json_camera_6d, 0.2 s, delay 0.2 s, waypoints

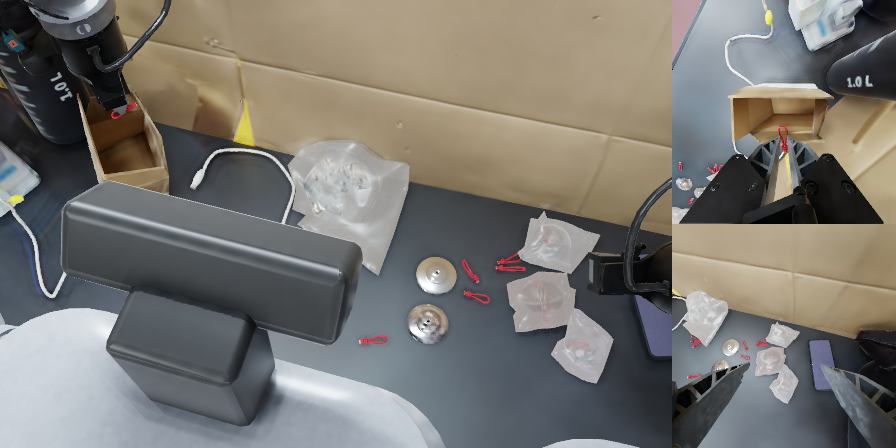R 310 41 726, 0 -10 100, 100 0 0, 82. L -255 -146 853, 3 48 88, -40 -80 44, 8. Camera 857, 0 -48 -88
{"right": {"position": [0.310, 0.041, 0.726], "rotation": [-0.002, -0.995, -0.098, 1.000, -0.003, 0.004], "gripper": 0.082}, "left": {"position": [-0.255, -0.146, 0.853], "rotation": [-0.914, 0.368, -0.171, -0.405, -0.799, 0.444], "gripper": 0.008}}

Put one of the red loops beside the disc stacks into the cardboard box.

{"right": {"position": [0.310, 0.041, 0.726], "rotation": [-0.002, -0.995, -0.098, 1.000, -0.003, 0.004], "gripper": 0.082}, "left": {"position": [-0.277, -0.150, 0.854], "rotation": [-0.922, 0.339, -0.184, -0.386, -0.807, 0.446], "gripper": 0.000}}
